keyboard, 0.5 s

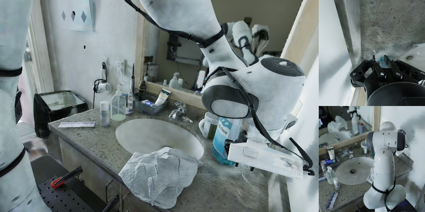R 311 332 382, 25 93 28, -89 11 44, 38. Camera 403, 4 39 92, 99 -11 0

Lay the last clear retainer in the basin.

> d5 f16 w7
